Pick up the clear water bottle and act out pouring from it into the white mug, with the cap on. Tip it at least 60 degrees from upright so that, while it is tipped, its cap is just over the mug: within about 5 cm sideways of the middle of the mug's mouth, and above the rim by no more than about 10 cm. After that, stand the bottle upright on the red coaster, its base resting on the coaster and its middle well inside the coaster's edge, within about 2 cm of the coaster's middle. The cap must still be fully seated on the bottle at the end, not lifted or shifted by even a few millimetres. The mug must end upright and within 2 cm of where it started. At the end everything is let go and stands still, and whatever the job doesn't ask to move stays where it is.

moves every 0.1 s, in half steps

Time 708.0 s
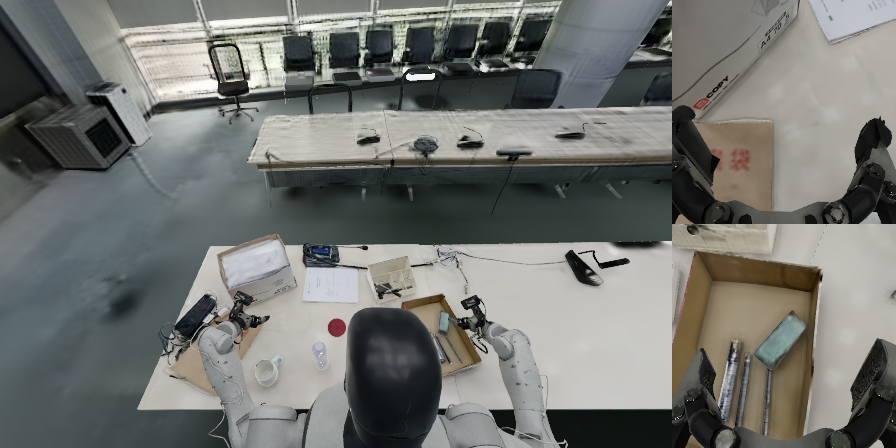C547 R629777377469560573593503537121e635741254 L408771380530562573592500462120e427758270

L515502485502506500500
L528502470504510498500
L541506454506516496500e484494433
L547508445508518496500e475486419
L539514446504516500500
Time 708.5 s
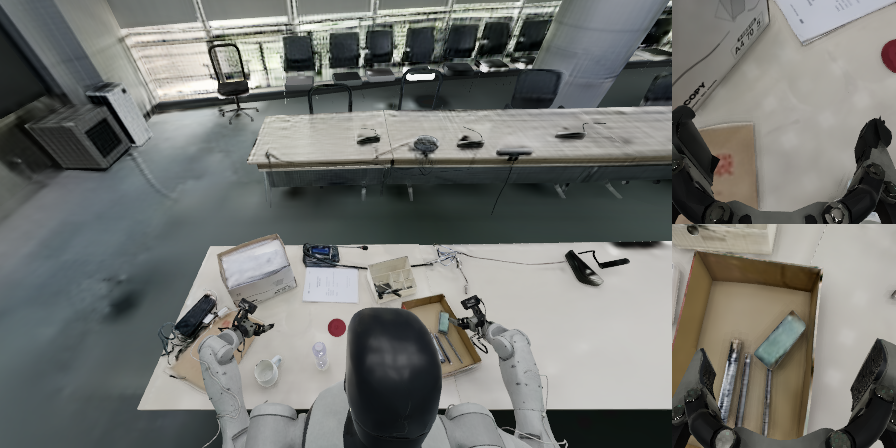C547 R629777377469560573593503537121e635741254 L417771372540556572588500452120e425757259

L541512448502516498500
L545506445506518496500e488482437
L547508441506520496500e484476429
L530512458500512500500
L532508460502512498500
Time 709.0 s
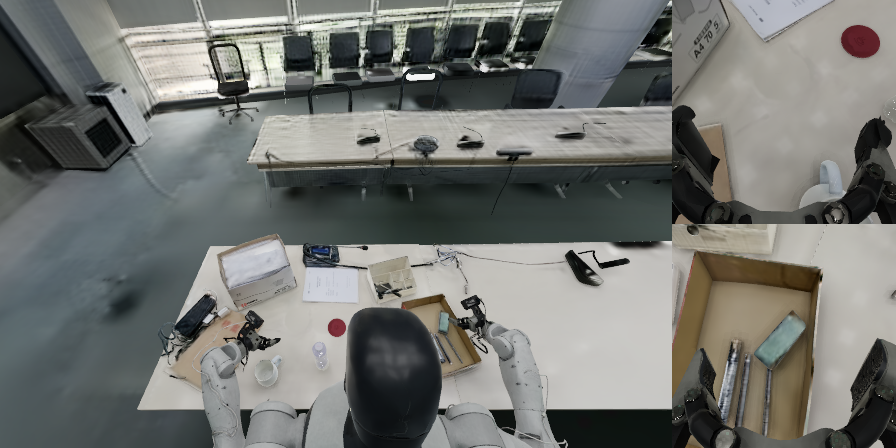C547 R629777377469560573593503537121e635741254 L427772361551552568580500440120e423753246

L541504452506516496500e460450434
L548514437504520496500e446430425
L529516454500514498500
L532514456500514498500
L541506452504516496500e470448462
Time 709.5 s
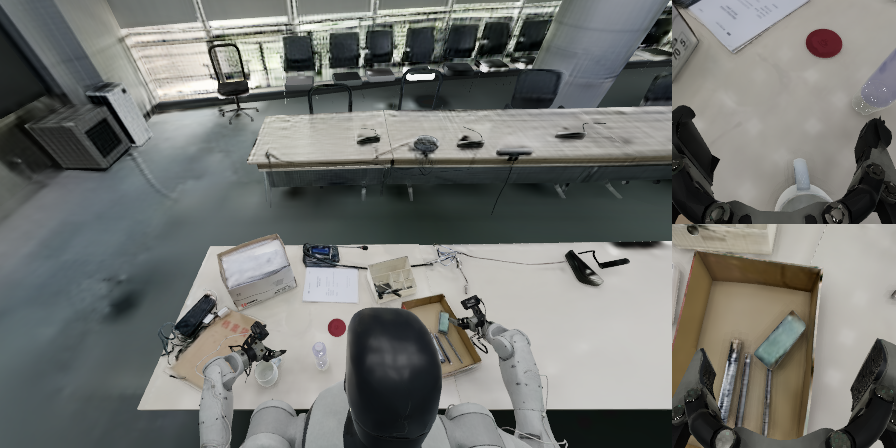C547 R629777377469560573593503537121e635741254 L436772350562545564571500430120e415742234

L550512437502520494500
L532514456500512498500
L532510460500512498500e481464481
L545504453504518494500e475454481
L551512441502520494500
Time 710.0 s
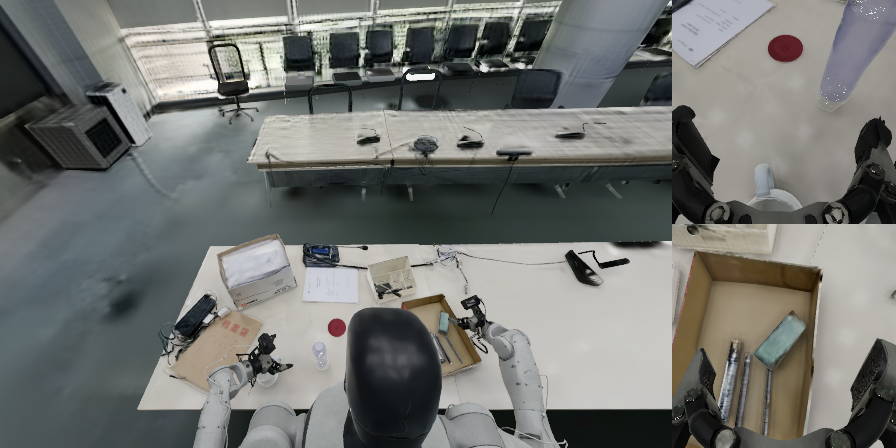C547 R629777377469560573593503537121e635741254 L446774338572541556561500421120e409731228

L534510460500512496500
L530506470502510496500e484472495
L532506472504512496500e476466499
L532510468500512496500
L527508476500508498500
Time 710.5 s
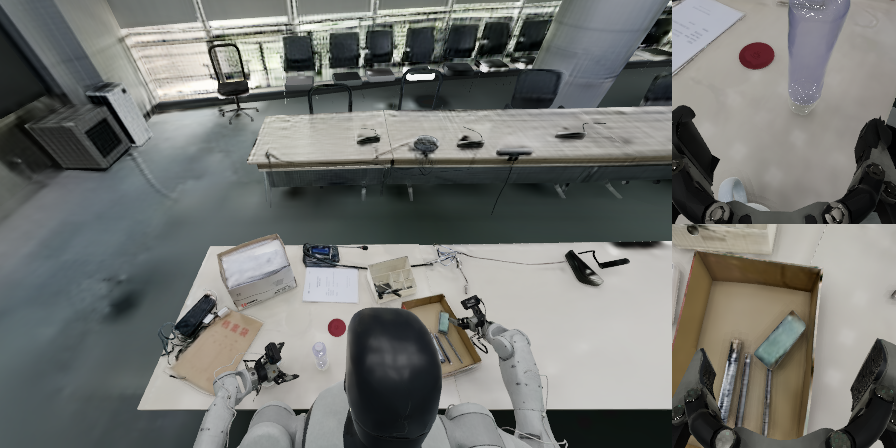C547 R629777377469560573593503537121e635741254 L454775331579537549553500415120e406726226

L521504483500506498500e478470505
L519502487500506498500e467462514
L517506487500506498500
L516506491500506498500
L514506495e471472522
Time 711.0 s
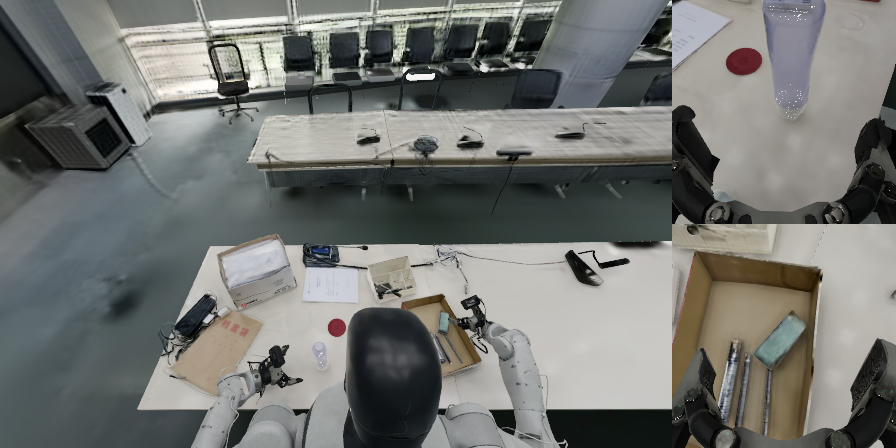C547 R629777377469560573593503537121e635741254 L458776329581535546550500413120e402721228

L514504497500504498500e464464530
L515508489498506498500
L508506494
Le492490508
Le492490506
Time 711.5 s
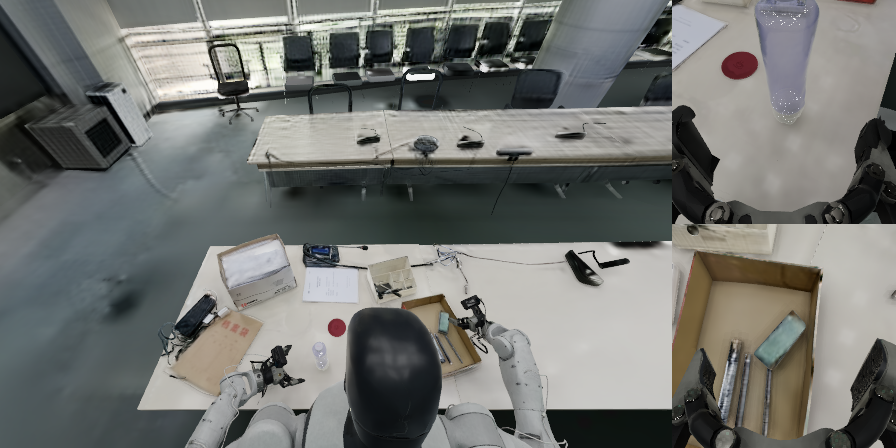C547 R629777377469560573593503537121e635741254 L460776328583534544547500412120e398717232

hold
hold
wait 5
L517506509
L531514516
L547516523e486512539
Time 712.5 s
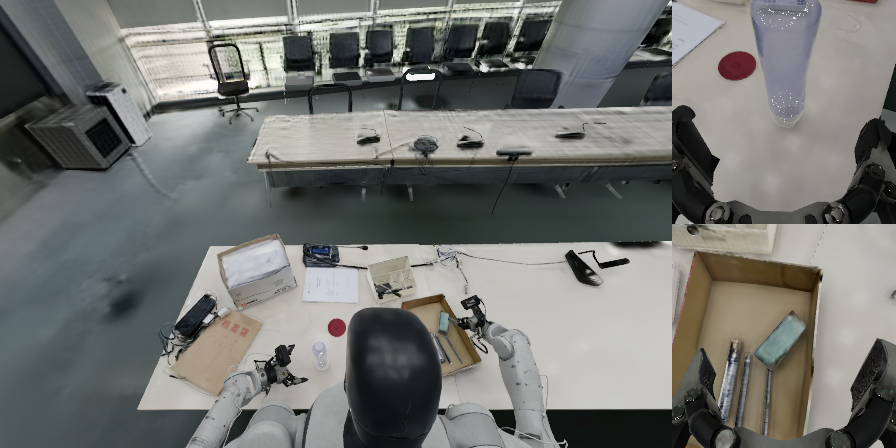C547 R629777377469560573593503537121e635741254 L464779330582535545548499412120e397719235

L556516527e489518545
L562516527502502502491
L562512529502502500491
L556504529502502498481
L548502527502500498486
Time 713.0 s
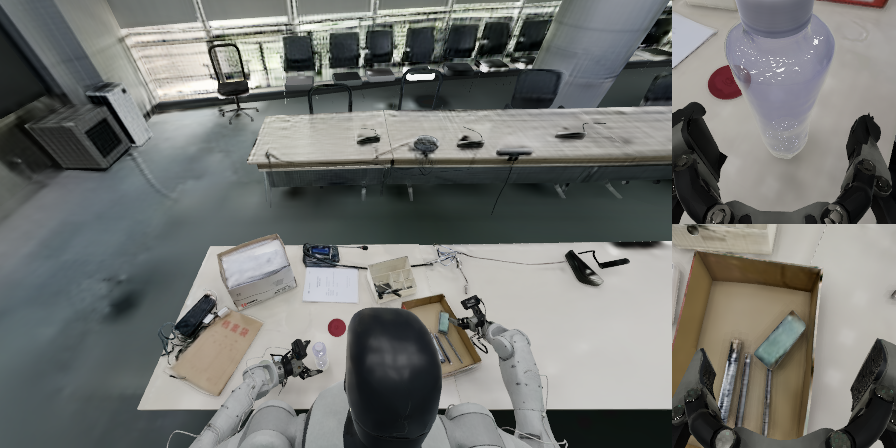C547 R629777377469560573593503537121e635741254 L477783337583535544548499412104e397726243

L533500522502500500479
L523498515500500500486
L511498509500500500460
L506498504502500500460
L502498502502500500460
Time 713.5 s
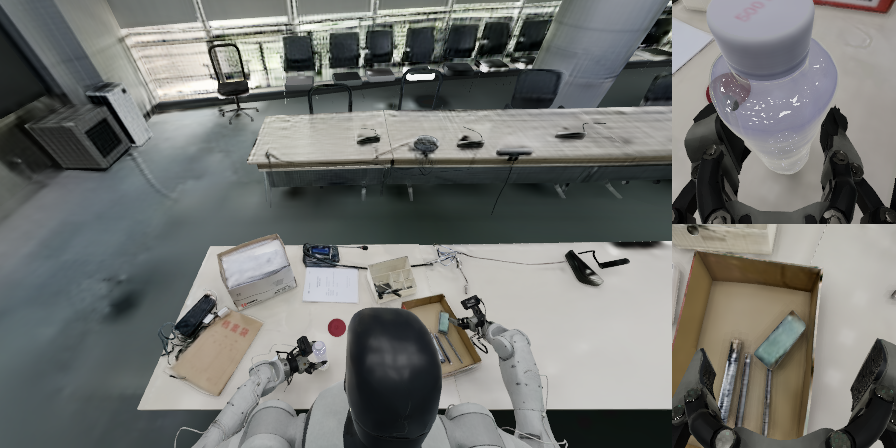C547 R629777377469560573593503537121e635741254 L481783339583535544548499412064e399730245

L502498502500500500460
L500498502500500500460
L500498502500500500460
L500488500
L502478500
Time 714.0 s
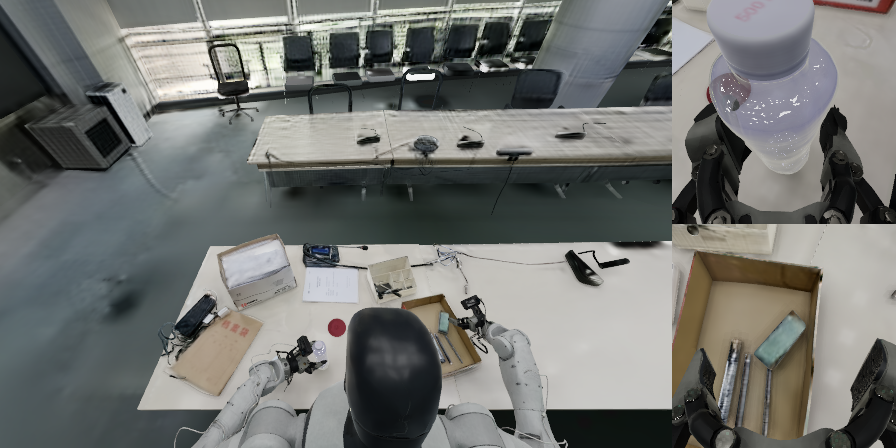C547 R629777377469560573593503537121e635741254 L481782339582535544548499412064e399729244

L502464500
L500456500
L500458500
L500466500
L500480500
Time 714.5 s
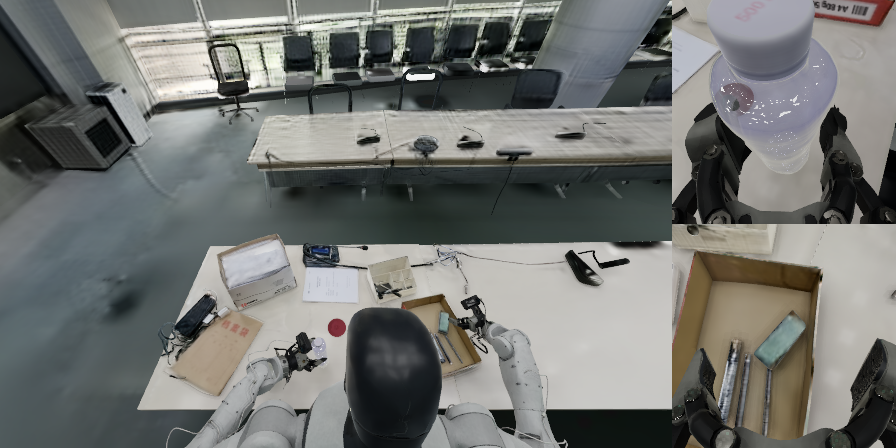C547 R629777377469560573593503537121e635741254 L481773339582535544548499412064e396725244

L500492500
hold
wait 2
L482494493500496500490
L465490484500492500490
L446494473498488498490
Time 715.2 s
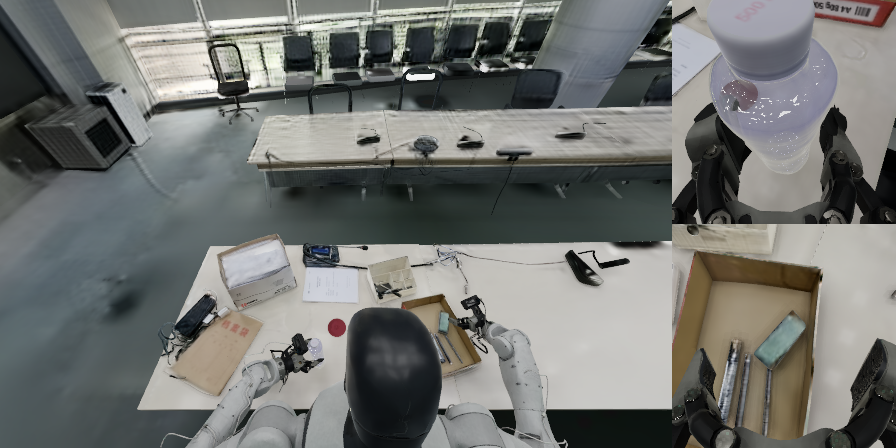C547 R629777377469560573593503537121e635741254 L477771337581534548551499414064e396721240

L438498467494484496490
L446502471494486498490
L448502471490484495490
L440504469485480491490
L448508475487482491490
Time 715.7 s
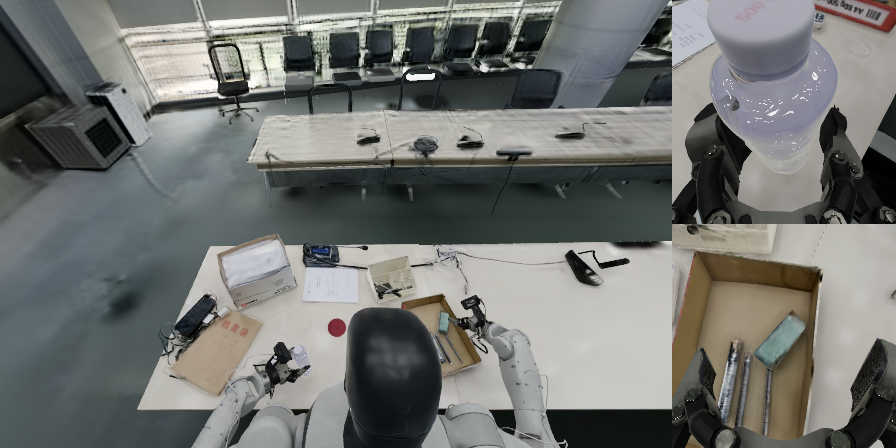C547 R629777377469560573593503537121e635741254 L463772330575535556563490423064e400713227

L451510477485482489490
L448510475481478483490
L446516473477476481490
L450518475475478481490
L459518478475480481490
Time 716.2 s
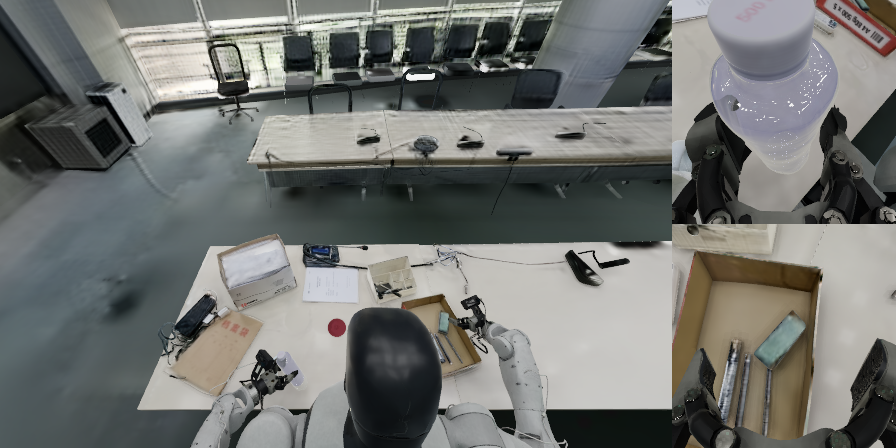C547 R629777377469560573593503537121e635741254 L451774325569534563572466440064e403708220

L463518480477480481490
L467518480477482479490
L469518482477482477490
L475518485477484477490
L479518485477484477490
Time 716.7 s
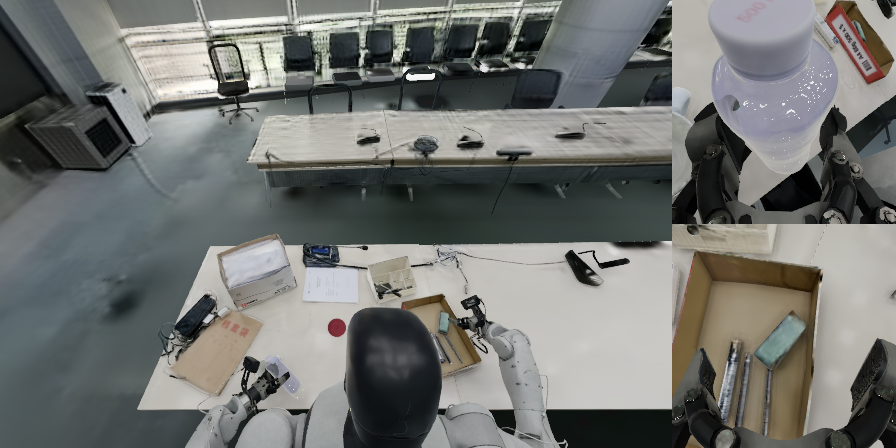C547 R629777377469560573593503537121e635741254 L443778321565534568571441461064e402704220

L483518485477484477490e500494500
L485518487477484477490e502498498
L489514491477486475490
L492514494477486475490
L498514494477488477490e496502504
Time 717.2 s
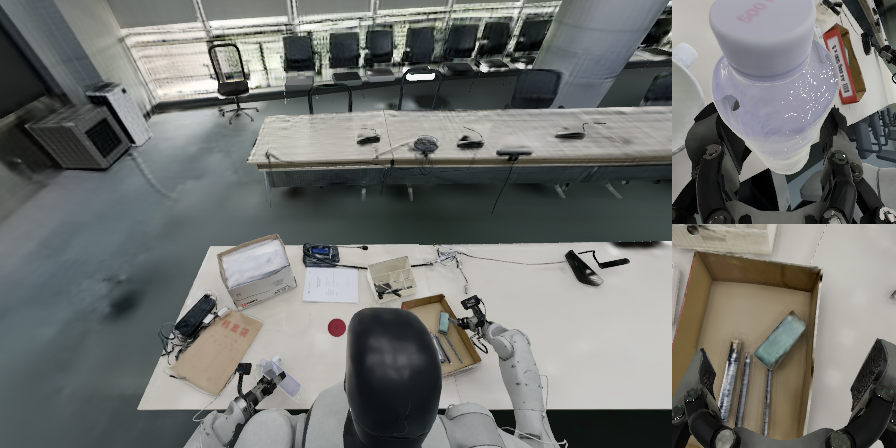C547 R629777377469560573593503537121e635741254 L440781320563535570560421485064e400702222

L504512494477488475490e504508498
L504500502479486475490
L506496504477488475490
L508492504477490475490e500500500
L506492504477490475490e509508489
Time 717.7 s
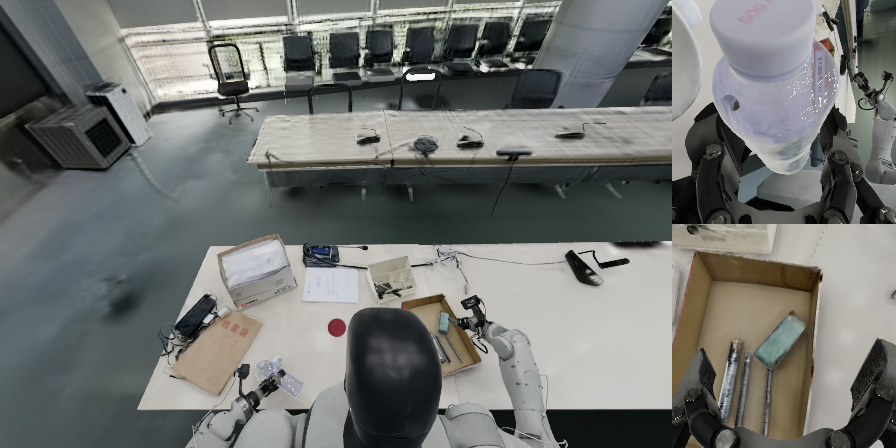C547 R629777377469560573593503537121e635741254 L441782320563536569541409510064e399701223

L503488510483488477490
L503488510485490481490
L502492506487494485490
L502494502489496489490e515518483
L502498500496498494490e519520481
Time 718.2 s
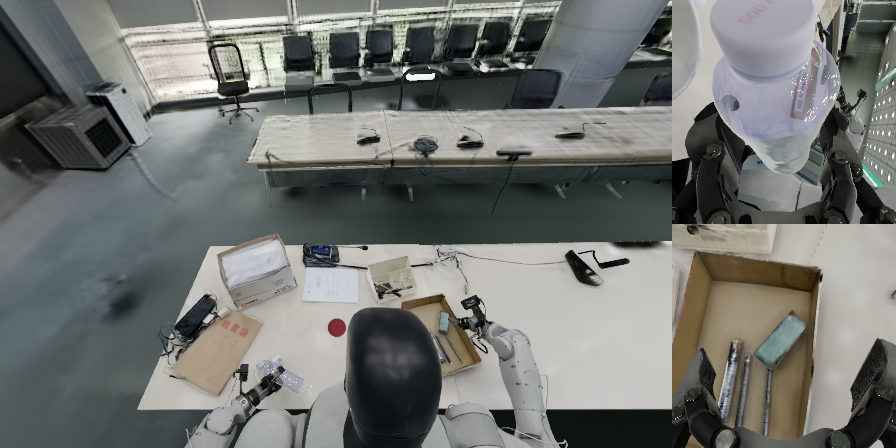C547 R629777377469560573593503537121e635741254 L441780321563536569526407524064e400702221

L498494506
L500496504
hold
hold
L500500500504502504490
L500502498509506510490
